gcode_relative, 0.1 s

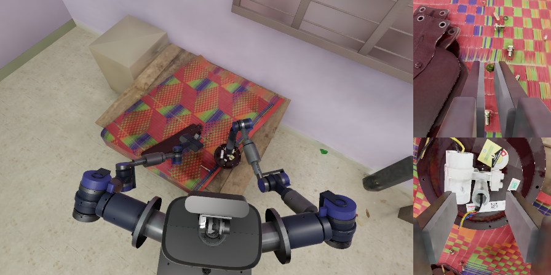R 526 -92 156, 0 0 -100, -99 16 0, 37. L 637 122 54, 62 -37 -69, -52 -85 -1, 7. Camera -120 23 1548, 46 3 -89, 10 -100 2

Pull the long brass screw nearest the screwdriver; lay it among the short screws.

T1 G91 G1 X0.1 Y0.7 Z-6.8 A0.0 B0.0 C0.0 S36.3
T2 G91 G1 X0.7 Y3.0 Z-8.0 A0.0 B0.0 C0.0 S2.8
